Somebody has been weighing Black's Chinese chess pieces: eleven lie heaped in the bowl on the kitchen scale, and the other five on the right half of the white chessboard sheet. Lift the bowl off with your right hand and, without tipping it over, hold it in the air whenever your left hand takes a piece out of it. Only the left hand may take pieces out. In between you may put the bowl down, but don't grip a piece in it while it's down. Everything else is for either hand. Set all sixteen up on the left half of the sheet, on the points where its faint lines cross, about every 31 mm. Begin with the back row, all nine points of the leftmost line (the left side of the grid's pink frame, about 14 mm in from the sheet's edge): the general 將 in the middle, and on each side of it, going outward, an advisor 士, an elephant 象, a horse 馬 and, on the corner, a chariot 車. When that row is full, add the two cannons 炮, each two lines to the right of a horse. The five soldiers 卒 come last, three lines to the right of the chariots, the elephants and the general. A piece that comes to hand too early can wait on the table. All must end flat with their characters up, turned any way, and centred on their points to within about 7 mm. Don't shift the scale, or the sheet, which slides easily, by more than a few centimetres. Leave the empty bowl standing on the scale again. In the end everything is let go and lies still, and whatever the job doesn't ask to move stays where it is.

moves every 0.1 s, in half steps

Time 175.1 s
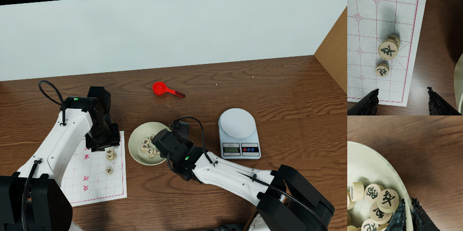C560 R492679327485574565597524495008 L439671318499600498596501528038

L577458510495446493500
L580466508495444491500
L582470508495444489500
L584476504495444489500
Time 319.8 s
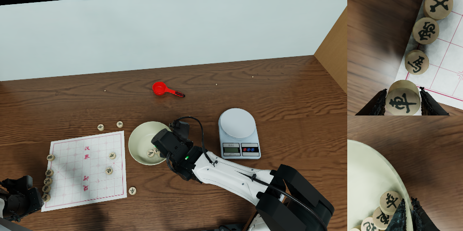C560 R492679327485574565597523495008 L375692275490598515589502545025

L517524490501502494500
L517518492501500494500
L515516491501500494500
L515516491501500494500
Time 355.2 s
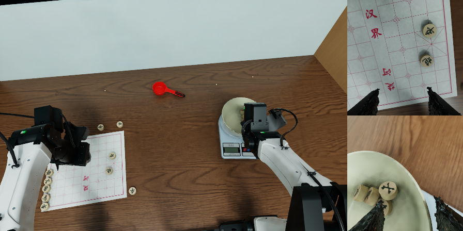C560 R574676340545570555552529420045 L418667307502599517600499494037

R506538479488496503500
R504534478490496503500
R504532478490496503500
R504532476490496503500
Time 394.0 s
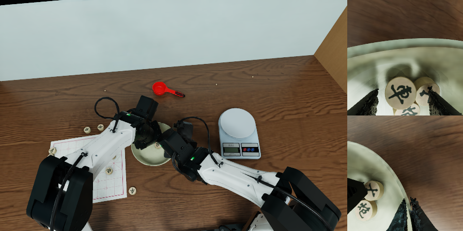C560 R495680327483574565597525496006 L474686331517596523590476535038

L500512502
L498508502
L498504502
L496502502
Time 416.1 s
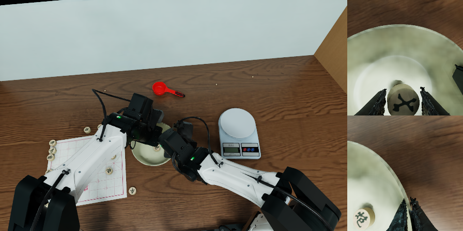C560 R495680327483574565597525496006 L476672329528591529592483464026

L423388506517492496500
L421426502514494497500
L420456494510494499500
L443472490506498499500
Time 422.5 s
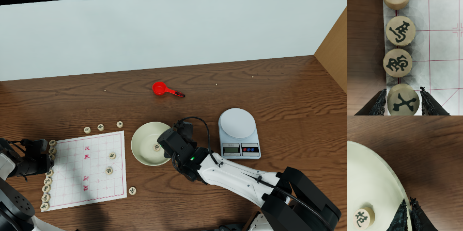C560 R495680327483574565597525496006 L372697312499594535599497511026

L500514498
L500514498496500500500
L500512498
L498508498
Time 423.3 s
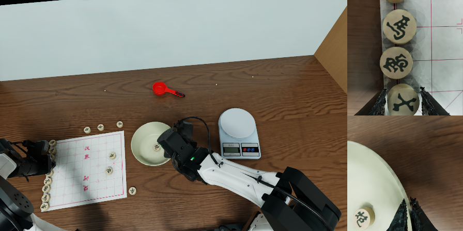C560 R495680327483574565597525496006 L372699312500594534599496511029

L498500502498500502511
L498500502498500502505
hold
L498498502
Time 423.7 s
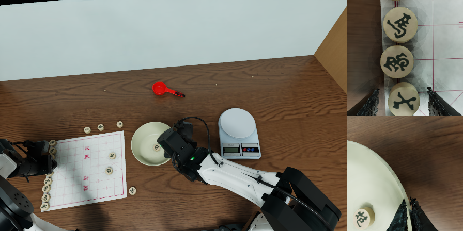C560 R495680327483574565597525496006 L372700311500594534599496511037

L498496502
L493476507506500505500
L491456513509500507500
L486436517515500512500
L484416522518500516500
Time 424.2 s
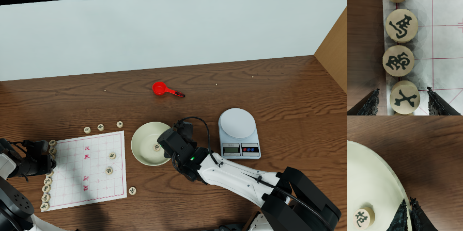C560 R495680327483574565597525496006 L371699311499594534599497511037

L488404539513500513500
L499404552505498507500
L503422575498496504500
L508442585492492501500
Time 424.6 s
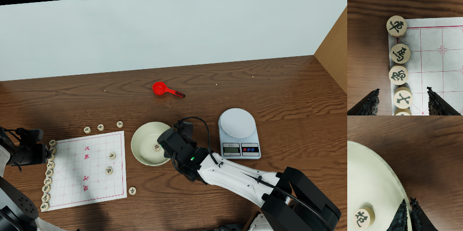C560 R495680327483574565597525496006 L372685320497594534600500509037

L508466581488490499500
L508486559488488499500
L506466559486486499500
L507440569484486498500
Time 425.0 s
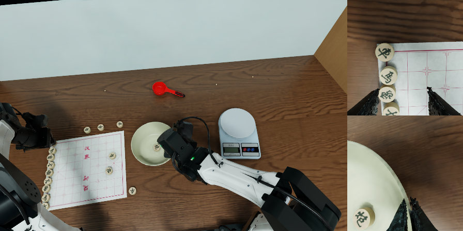C560 R495680327483574565597525496006 L375682329499597523599498511037

L500446560494490501500
L494468538502490504500
L497488508500492502500
L496496502500494500500
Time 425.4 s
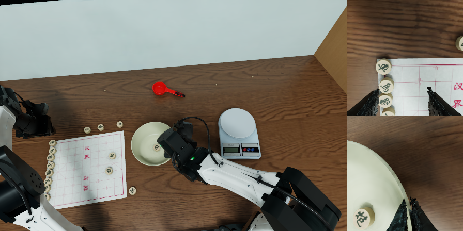C560 R495680327483574565597525496006 L375677336498597523599499513037

L496494504
L498494504
L498494504
L498496502
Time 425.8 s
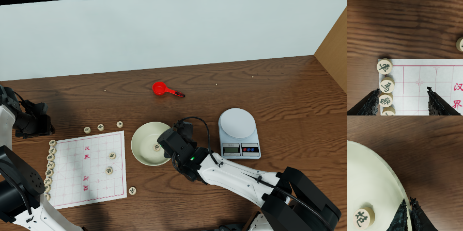C560 R495680327483574565597525496006 L375676336498597523599499514037

hold
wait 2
L522500486498500500500
L545502474496500500500
L569504457492500499500
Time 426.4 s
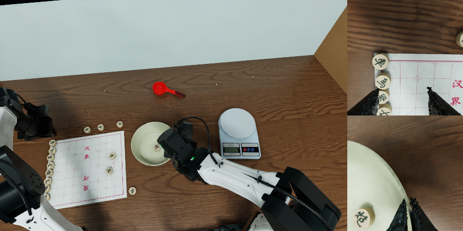C560 R495680327483574565597525496006 L376678334498598520599498515037

L581492454494502501500
L581482458498502504500
L577484455498500504500
L575492451496500504500
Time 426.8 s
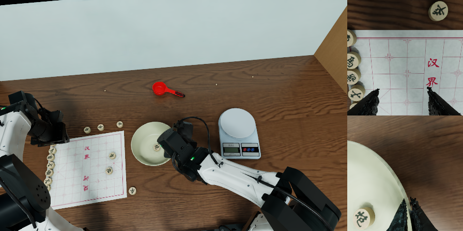C560 R495680327483574565597525496006 L391678327500599515599498513037

L577496450496500504500
L556494461
L556494461498498502500
L563496458496498502500
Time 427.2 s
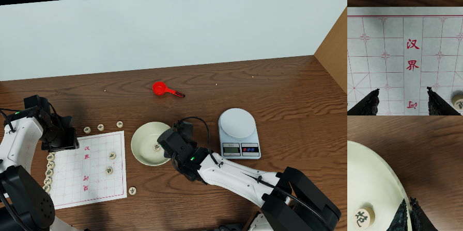C560 R495680327483574565597525496006 L402678321500599511599499513037

L577500450494500501500
L559498458
L557498455496498502500
L563500450494498501500
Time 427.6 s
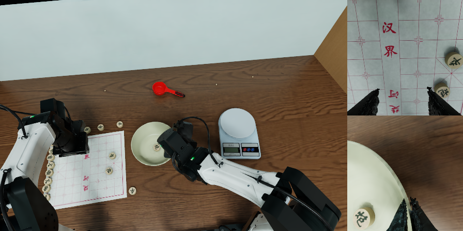C560 R495680327483574565597525496006 L412678316500600509599499511037

L576502441492500501500
L557500453
L549506455496496502500
L547512454496496502500
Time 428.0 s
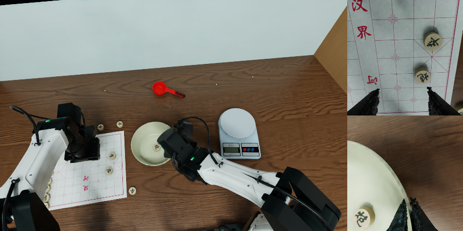C560 R495680327483574565597525496006 L421679311500600506599499510037

L549514455494498499500
L542512460
L525508470
L515514475
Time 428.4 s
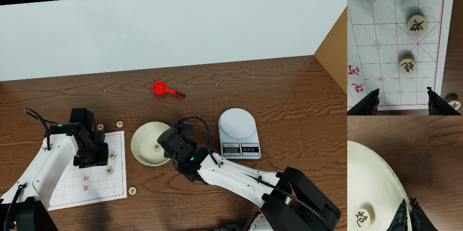C560 R495680327483574565597525496006 L428681307501600502599499511037

L506520481
L506524482
L504522484
L504522484
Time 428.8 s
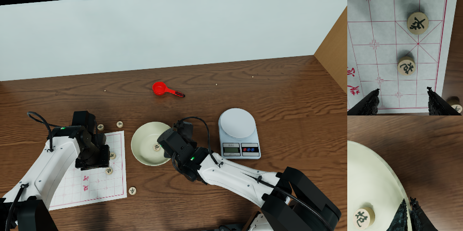C560 R495680327483574565597525496006 L429683306501600503599499512037

L504522484
L506524484
L506522484
L504518484
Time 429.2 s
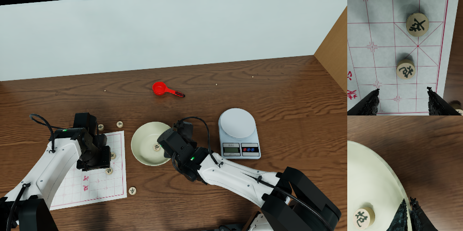C560 R495680327483574565597525496006 L429685306501600504599499512037

L502514484
L502514484
L502514484
L502514484
L503508488
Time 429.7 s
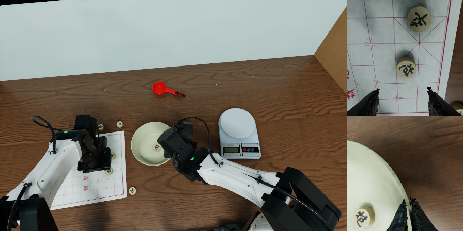C560 R495680327483574565597525496006 L429687305501600502599499512037

L503502494
hold
hold
L498496502
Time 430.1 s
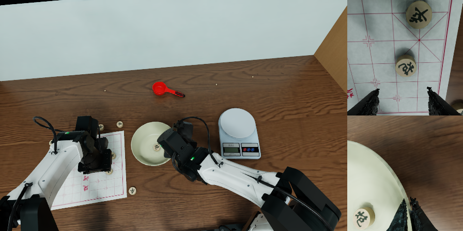C560 R495680327483574565597525496006 L429687304501600502599499511037

L500496502
L500496502
hold
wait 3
L502522498
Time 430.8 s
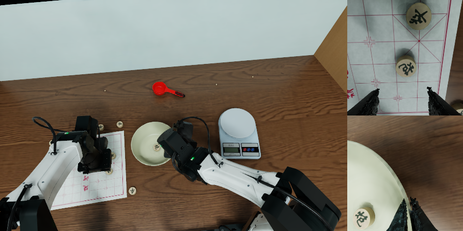C560 R495680327483574565597525496006 L429687305500600503599499511037

L506538499
L507540493
L505542490492498501500
L501542492492498501500
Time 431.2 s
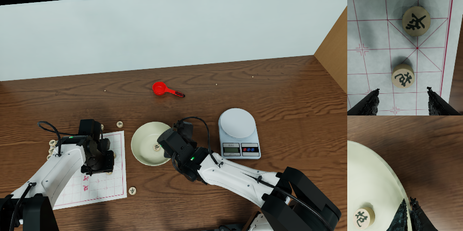C560 R495680327483574565597525496006 L430692305500600506599499511037

L501544490492498501500
L499534488492498499500
L499528490492500499500
L499528494492500499500
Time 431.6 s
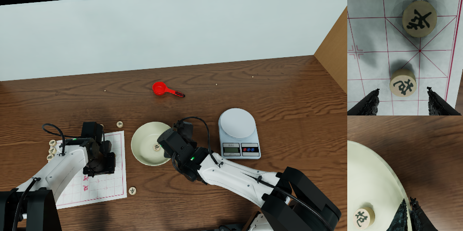C560 R495680327483574565597525496006 L430695305500600505599500511037

L501528494492500499500
L501530492492500499500
L499530492494500499500
L501530492494500499500
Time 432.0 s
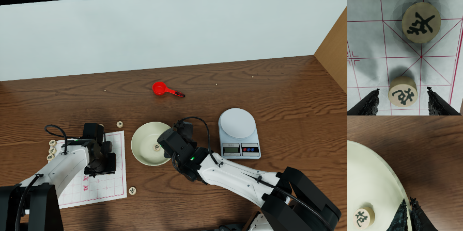C560 R495680327483574565597525496006 L430698305500600506599500511037

L499524490492500499500
L499518492492500499500
L501514492492500499500
L501514494494500499500
L501514494494500499500
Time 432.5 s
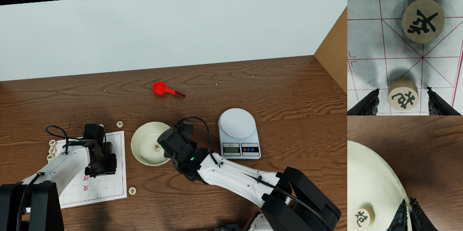C560 R495680327483574565597525496006 L430699305500600505599500511037

L501514494494500499500
L501510494
L500506498
hold
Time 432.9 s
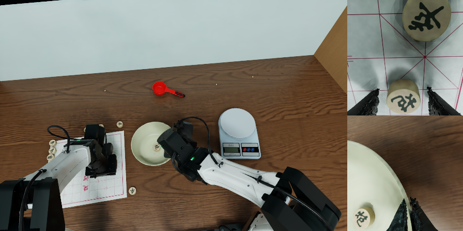C560 R495680327483574565597525496006 L430701304500600503599500511037

hold
hold
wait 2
L500500500500500500495
L500500500500500500495
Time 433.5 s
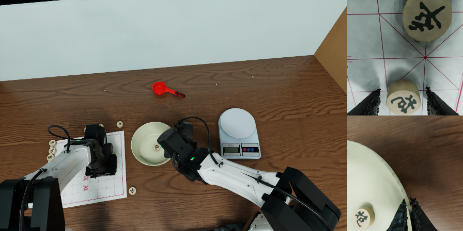C560 R495680327483574565597525496006 L430701304500600502599500511034

L500500500500500500495
L500500500500500500495
L500500500500500500495
L500500500500500500495
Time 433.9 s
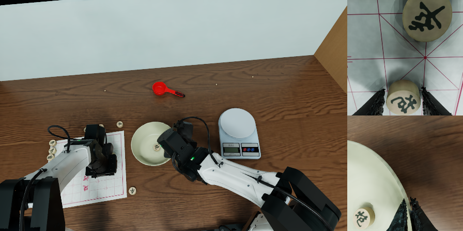C560 R495680327483574565597525496006 L430701304500600502599500511027

L500500500500500500495
L500500500500500500495
L500500500500500500495
L500500500500500500495
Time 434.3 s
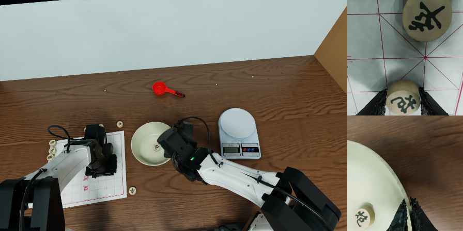C560 R495680327483574565597525496006 L430701304500600502599500511024

L500500500500500500495
L499480506508500499508
L499460512518500500500
L500438518526500501500
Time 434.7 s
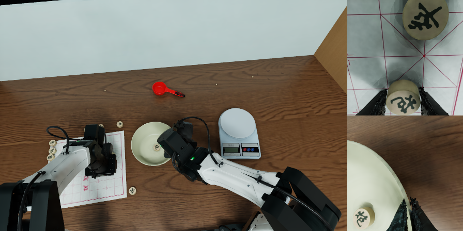C560 R495680327483574565597525496006 L430699305500600506599500511024

L500424524532500501500
L479430504520500500500
L460438482506500501500
L441458466498500500500
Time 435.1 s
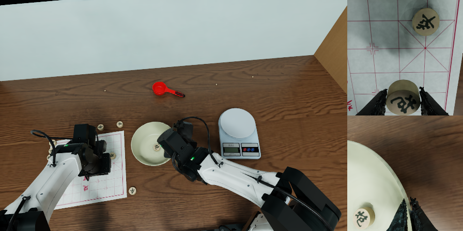C560 R495680327483574565597525496006 L428691304499599513599499512024

L431468471500502500500
L426474472502506498500
L450480479502508498500
L452482475502510498500
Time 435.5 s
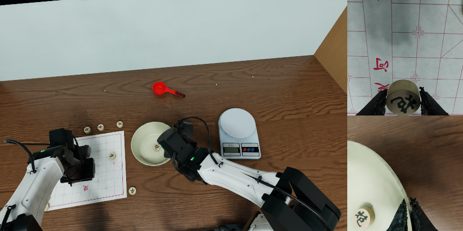C560 R495680327483574565597525496006 L415689298498600509599500515024

L447484469500510498500
L432486459498508498500
L451486471498510498500
L451486471498512498500
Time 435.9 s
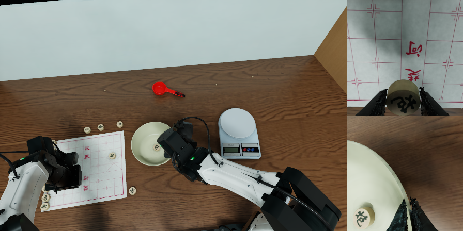C560 R495680327483574565597525496006 L406688291499600506599500516024

L443486470498510500500
L427486465498508500500
L446486480500510500500
L451500487500510502500
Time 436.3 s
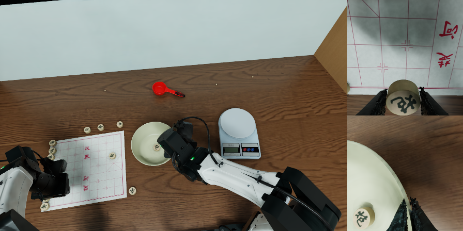C560 R495680327483574565597525496006 L397689284501600502599499515024

L453512489500510502500
L457514488500506502500
L470518495502506502500
L484522498502506502500
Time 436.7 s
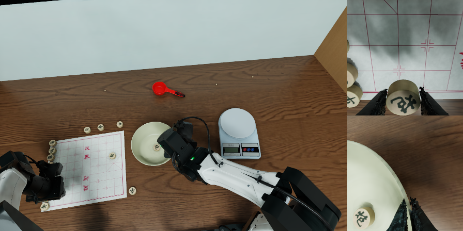C560 R495680327483574565597525496006 L392692283500600502599499513024

L492528497
L499526490
L499516492
L497514492
